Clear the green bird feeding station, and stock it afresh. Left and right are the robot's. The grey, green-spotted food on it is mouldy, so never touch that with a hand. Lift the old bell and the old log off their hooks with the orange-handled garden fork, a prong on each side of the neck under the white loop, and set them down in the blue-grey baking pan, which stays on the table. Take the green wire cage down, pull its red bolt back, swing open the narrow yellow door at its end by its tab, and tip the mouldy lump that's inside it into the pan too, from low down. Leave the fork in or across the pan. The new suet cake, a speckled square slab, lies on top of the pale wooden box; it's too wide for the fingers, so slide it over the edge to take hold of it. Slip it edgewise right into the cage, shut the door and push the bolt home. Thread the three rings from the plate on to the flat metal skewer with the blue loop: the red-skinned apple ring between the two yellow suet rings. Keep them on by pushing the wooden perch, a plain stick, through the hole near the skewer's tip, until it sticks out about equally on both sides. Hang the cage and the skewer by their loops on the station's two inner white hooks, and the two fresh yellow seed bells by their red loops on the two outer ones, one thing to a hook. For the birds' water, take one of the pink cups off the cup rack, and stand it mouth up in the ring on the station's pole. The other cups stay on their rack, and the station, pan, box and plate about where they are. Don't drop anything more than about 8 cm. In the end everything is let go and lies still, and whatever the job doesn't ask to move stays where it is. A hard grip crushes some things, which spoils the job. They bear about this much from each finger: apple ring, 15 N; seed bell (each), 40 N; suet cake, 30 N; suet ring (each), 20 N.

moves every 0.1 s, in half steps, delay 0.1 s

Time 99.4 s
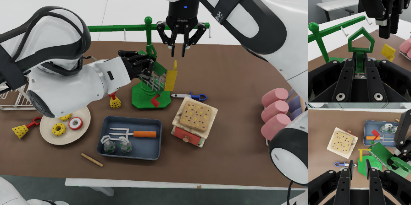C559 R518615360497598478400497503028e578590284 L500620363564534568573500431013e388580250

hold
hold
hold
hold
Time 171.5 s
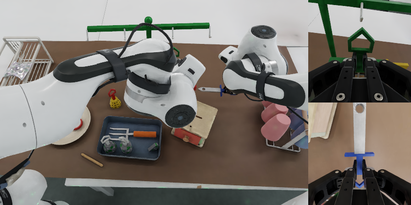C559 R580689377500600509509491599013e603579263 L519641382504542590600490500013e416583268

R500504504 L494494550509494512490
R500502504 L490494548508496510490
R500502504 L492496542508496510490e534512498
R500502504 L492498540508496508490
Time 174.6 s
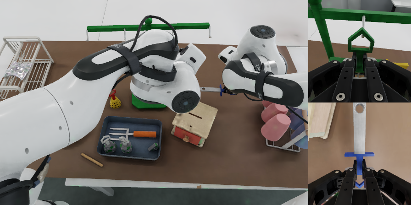C559 R580689378501600509509491599012e602579263 L517640395498539592600494504013e427586267

L512506538
L516508533
L517510531
L517512527
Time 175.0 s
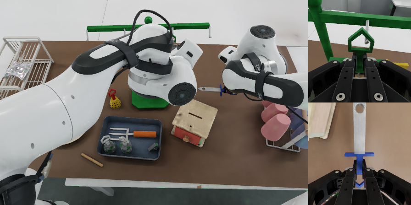C559 R580689378501600509509491599012e602579263 L516640399499540592600493504013e429587268

L517514527
L517514525
L517514523
L517512519
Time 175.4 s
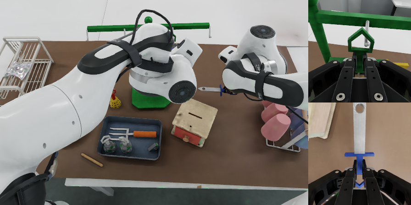C559 R580689378501600509509491599012e602579263 L516642402499540592600493505013e431588268

L517512515
L515510511
L514508509
L514508509
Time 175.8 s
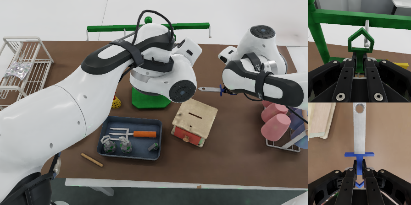C559 R580689378501600509509491599012e602579263 L517642403498539592600493505013e433589268

L514510507
L514514507
L512518507
L510520506
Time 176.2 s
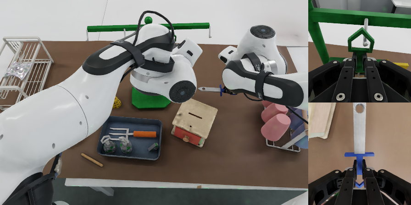C559 R580689378501600509509491599012e602579263 L517643403499539592600494504013e434589268

L510520506
L510516506
L508516504
L508512504
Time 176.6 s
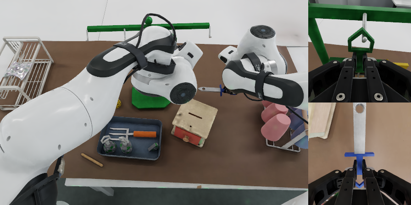C559 R580689378501600509509491599012e602579263 L518645403498539592600495504013e435590268

L506510504502500494490
L506508504502500494490
L506508504
L504508504
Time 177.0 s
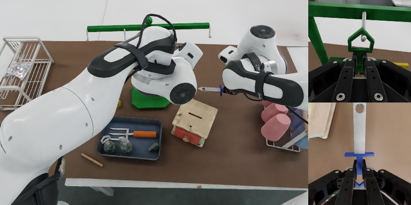C559 R580689378501600509509491599012e602579263 L518645403499539592600495503013e435590268

L504508504
L504508502
L504506502
L502504502
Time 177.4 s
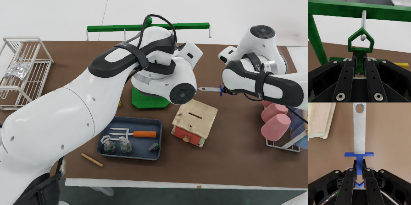C559 R580689378501600509509491599012e602579263 L518646404500539592600493504013e436590268

hold
hold
hold
hold
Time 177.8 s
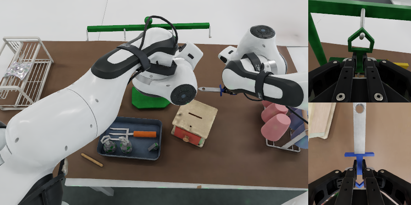C559 R580689378501600509509491599012e602579263 L519646404499539592600492504013e437591268

hold
L498498500502500502523
L498498500502500502523
L498498500502500502523
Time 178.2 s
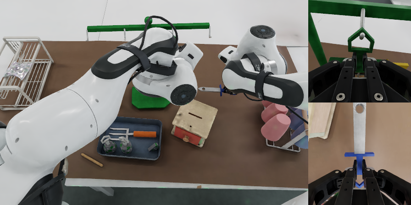C559 R580689378501600509509491599012e602579263 L519646404499538592600493504018e437591268

L498500500500500500513
hold
hold
hold
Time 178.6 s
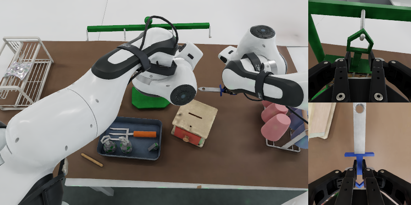C559 R580689378501600509509491599012e602579263 L519646404499538593600493504036e437591268

hold
hold
hold
hold
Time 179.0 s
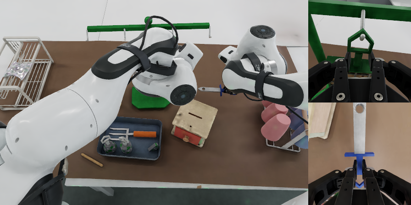C559 R580689378501600509509491599012e602579263 L519646404499538593600493504036e437590268

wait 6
L500498490
L499496484
L498488464
L498480446
R494492496500504496490 L483478425496500502539
R488484493500508492490 L466482409490502502539
R477470485499514486490 L438500413482506503538
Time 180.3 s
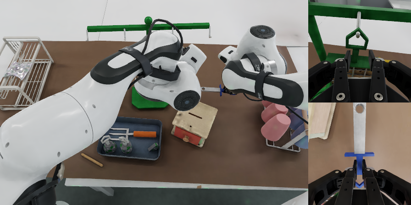C559 R579689378501600509510491599012e602579263 L520643398498536593600494504043e433589266

R473454479497518480490 L416518422474512503525
R473448477497518480490 L411530434472514503512
R477444479499520478490 L405542440468516505500
R481442481503522476490 L405544442468518507500
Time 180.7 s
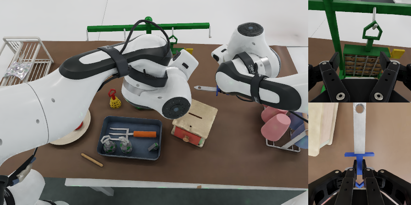C559 R574685375508599508519490598012e602579262 L511644390499542591600495503075e417583269

R483442481503524474490 L405544442468518509500
R489456486503518478490 L432530451474516507500e364504542
R489456488505516478490 L430528453476516507500e369512532
R494454490507518478490 L424524457478516507500
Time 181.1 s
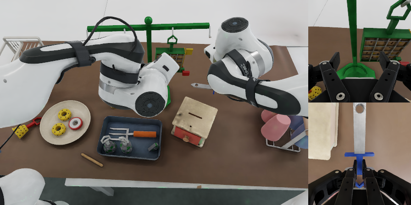C559 R569678373518598508529487595012e601579260 L499650385503554584600498498074e397582277

R491450488509520476490 L412530456476516509500
R494456490507516480490 L426522461482514507500
R492456492511516479490 L422522459480514507500
R494454494513516479490 L418524456478516507500
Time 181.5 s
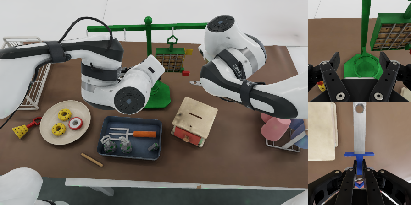C559 R566673371526596510536480591012e600579260 L489655381505561579600501493074e383584279

R492452492515518477490 L408528452476516509500
R496460494511514481490 L426522457480514507500e396532495
R494458494513514481490 L422522453478514505500e393538489
R494458498517516481490 L418526452476514507500
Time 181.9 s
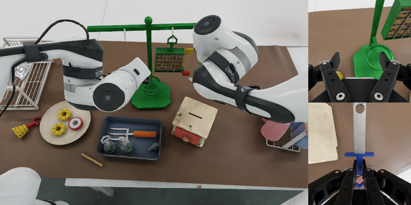C559 R563668370534593514542472586012e599579259 L479659378507567574599503488074e371587280

R492454498521518479490 L409532446472514507500
R494462498515514481490 L426526453476512505500
R492462498517514483490 L424524449474514505500
R490460502521514483490 L420526448474514505500
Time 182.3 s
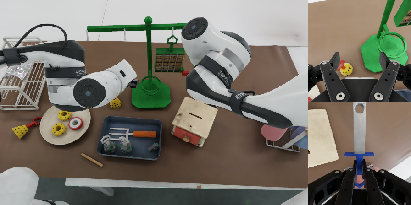C559 R560664369541589519547462580012e598579259 L469664375508574567598505483074e360592279

R488458505525516481490 L411532444470516507500
R492466502519512483490 L428524449476514505500
R488468503519512485490 L426526447476514503500e418552462
R488468507523512485490 L421528445474514503500e420554456
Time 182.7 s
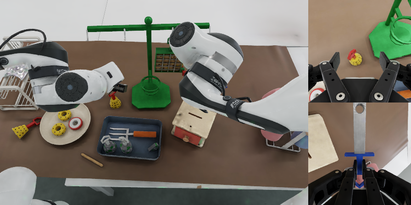C559 R557659369547585525550452572012e597579258 L458668372508580560597507478074e350597276

R486466509527514485490 L411534444472516505500
R488472507521510487490 L428524451476514505500
R486474507522510489490 L428522449476514503500
R484472511524512489490 L425526445474516503500
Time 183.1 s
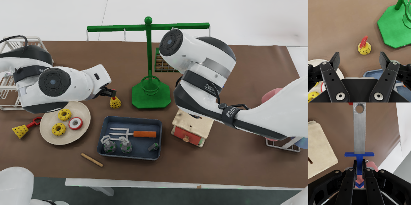C559 R554656368551580531552442563012e596579257 L447673368507586551596508473074e342602271

R482470511528512489490 L417532442472516503500
R486476511522510489490 L436526449476514501500
R482478511524510489490 L434528447476516499500e446556450
R481478513526510489490 L429530445474516499500
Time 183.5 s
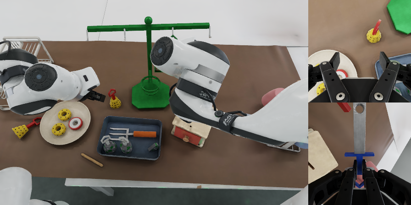C559 R551653368553576538554435553012e595579257 L437677364505590543595509469074e336608267

R475478513530510491490 L419534444472518501500
R479482513524508491490 L436526451478514499500
R477484513526508493490 L438526449476516499500
R477482513528508493490 L435528443474516499500
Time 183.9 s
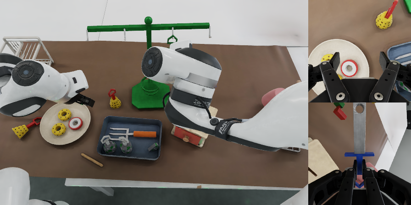C559 R547652368556570545556429543012e594579257 L426681361504594534593509464074e331612261

R471482513532508495490 L425532441472518499500
R478486511524506495490 L444522448478516497500
R476488509526506495490 L442524449478516495500e474544447
R474486511528506497490 L437526445476516495500e478540445
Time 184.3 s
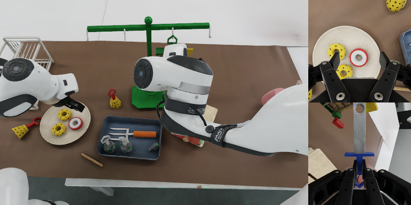C559 R542650369556565551558425531012e592579257 L415686357501597524591509459074e328616257

R470486511532506497490 L427530441472518497500
R476490509526506497490 L446522448478514497500
R474494507528504499490 L446524448478514497500
R472494507530504501490 L446528448476516497500
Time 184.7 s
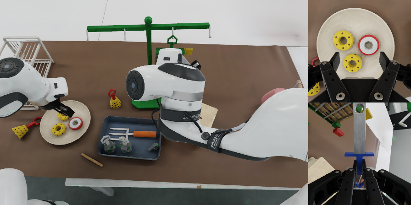C559 R537649369556559558560423520012e591579258 L404690353499599515589508454074e327619251

R470492507532504501490 L442534447474516497500
R460496504538502504490 L446544450476516493500
R450498502542502506490 L452550456480514493500
R442502499546500510490 L470544465486512491500
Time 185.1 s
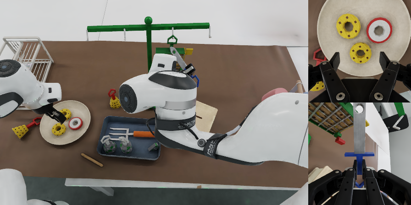C559 R532648369554552566564424507012e588580258 L395697348496600505586506449074e327620248

R438506497549500514490 L487538473492510492500
R434508495549498518490 L499522480496508494500e493518484
R434508493549496520490 L503512486500508494500e493516484
R432508491547494520490 L504504492502508496500
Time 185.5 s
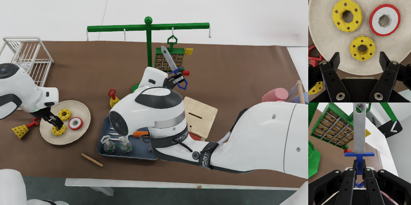C559 R521649368549541577572431490012e585580259 L392703345498600499586501448074e326621247

R431508489547494522490 L502500494502508496500
R431510487545492524490 L502500494502506496500
R431512485543492524490 L502500494502506496500
R431512483543490526490 L502500494502506496500
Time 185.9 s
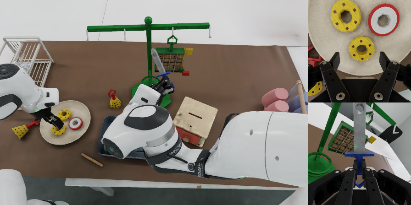C559 R510651365541530586582446480012e581582260 L392703345499600499585501447074e326622247

R431512481541490528490 L500500494
R429514479539488530490 L502498494
R427514475539486530490 L502498496
R427514473537484530490 L504496498
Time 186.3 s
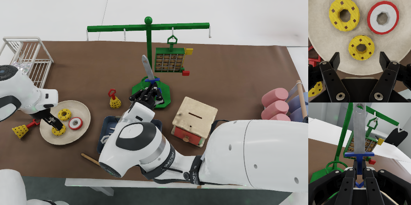C559 R499654361531519593591465476012e576583261 L392703344500600499584500445074e326622246

R433514473535486528490 L502496500
R447510478527488523490 L500498502
R457506482523490519490
R463502488521490517490
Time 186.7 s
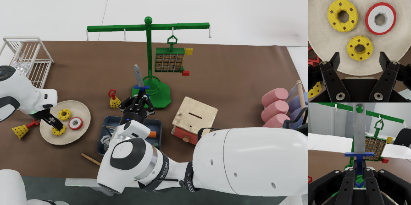C559 R489657356522510597596483480012e571585262 L392703344501600500584499445074e325624245

R469498489519492515490
R474500491517494511490
R478500493516494509490
R482498497514496505490
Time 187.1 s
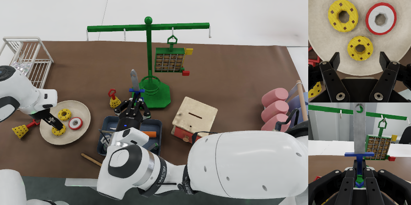C559 R485658354518506598598493483012e569586263 L392703344501600500584499445074e325624245

R484498497512496503490
R484498497512496503490 Le496506506
R480498495512496505490 Le496506506
R482498495512496505490
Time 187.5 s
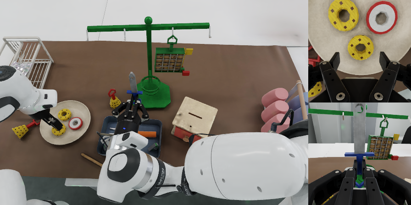C559 R483658353516504599599497485012e568587263 L392703344500600500584500445074e325624245

R486498499510496504490 L504498502
R490496502510498502490 L504498502
R494494504508500500490 L504498502
R494494504508500498490 L502498502
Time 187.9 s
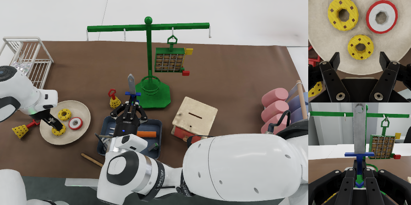C559 R481659352514503599599500486012e567587263 L392703344500600500583500445074e325624245

R494494504508500498490 L502498502
R494498504506500498490
R496500504
R496500504
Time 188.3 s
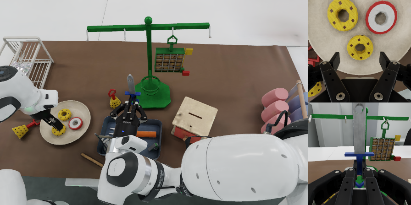C559 R481658352514500599599499486012e566588263 L392703344500600500584500445074e325624245

R498498504
R498498504
R500498504
hold
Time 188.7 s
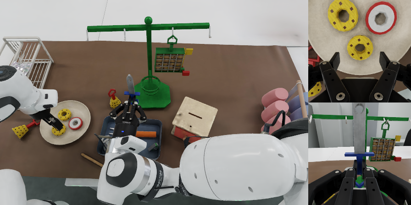C559 R480658352514499599599500486012e566588264 L392703344500600500584500445074e325625245

hold
hold
hold
hold
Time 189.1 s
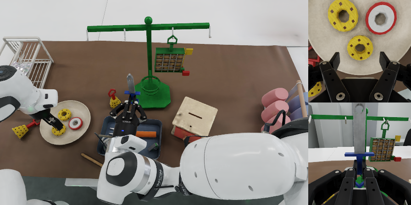C559 R481658352514499599599500486012e566588264 L392703344500600500584500445074e325625246

L498512500
L498522500
L500542498
L502556498
L508560498
L510558494
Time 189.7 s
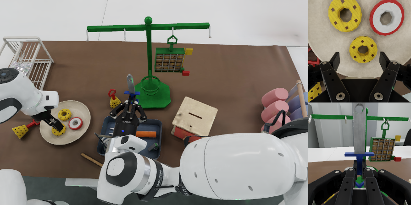C559 R481658352514499599599500486012e566588264 L391708345500600499584500445074e324626247

L510544494
L508532494
L506520494
L504512494
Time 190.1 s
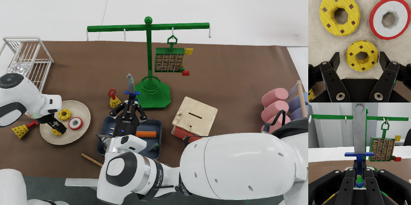C559 R481658352514499599599500486012e566588264 L392714345501600499584499445074e323627248

L502510494
L502508494
L502508494502498502485
L502508494502498502485
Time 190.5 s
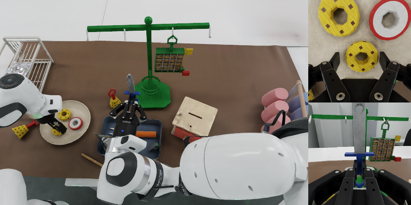C559 R481658352514499599599500486012e566588264 L392714345501600499584499445074e323627249

L500508494502500502485
L496508494
L494508494
L494506492
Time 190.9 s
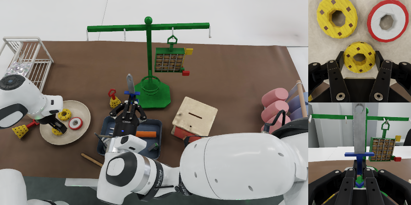C559 R480658352514499599599499486012e566588264 L393714345501600500584499445059e323626248

L494506492
L494508492
L494508492
L494508492
L494500492
L494494492
L494474492
L494454492
L494434492
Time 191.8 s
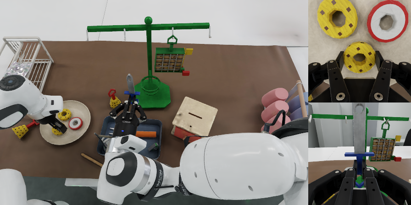C559 R480658352514499599599499486012e566588264 L393713345501600501584500445059e324626248

L495420488
L495424488494498498500
L496432490494500496500
L498450490492500494500
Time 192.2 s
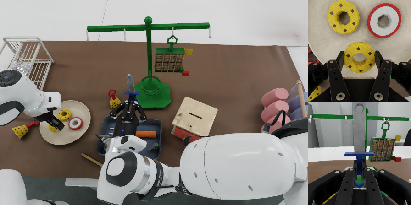C559 R480658352514499599599499486012e566588264 L392705345497600503584504446059e325624246

L500466490492500492500
L500476490492502492500
L502478490492502492500
L502478490492502492500
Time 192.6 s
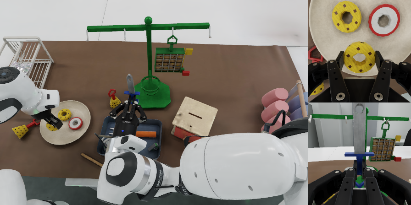C559 R480658352514499599599499486012e566588264 L392703345497600503584505446059e326623245

L502478490492502492500
L502480494494502492500
L502486496498502494500
L504492496
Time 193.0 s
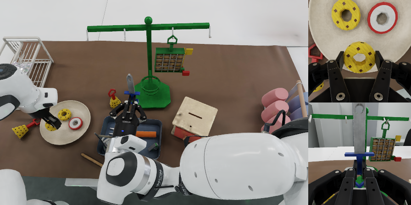C559 R480658352514499599599499486012e566588264 L391701344498600500584501446059e326623245

L506498496
L504500496
L504502498
L502504498
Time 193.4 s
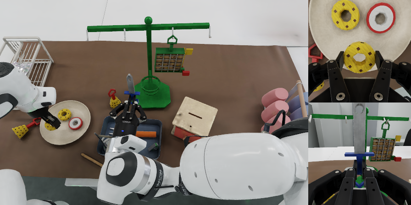C559 R480658352514499599599499486012e566588264 L392700344500600500584500446059e325624245

L502504498
L500504498
L500506498
L500506498
L500504498
L500504498
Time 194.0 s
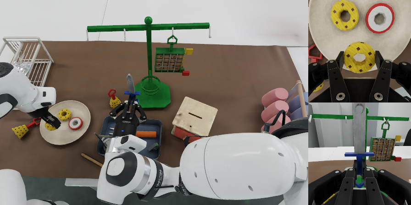C559 R480658352514499599599499486012e566588264 L392700344500600500584500446059e325624245

hold
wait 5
L504484504500498500500
L506466504500494500500
L514424505500486500500
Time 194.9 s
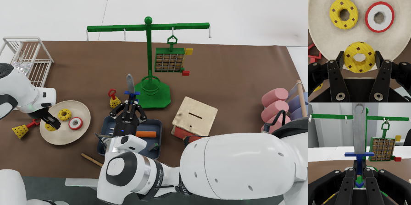C559 R480658352514499599599499486012e566588264 L392700344500600500584500446059e325624244

L520386505498478500500
L522352507498472502500
L524336509498470502500e539432516
L531330511496470504500e547420524
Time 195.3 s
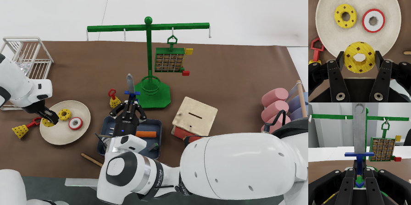C559 R480658352514499599599499486012e566588264 L395685343502600501589499454059e327621244

L535330512494470504500
L537332514494468508500
L541332516492468508500
L545330514492468508500
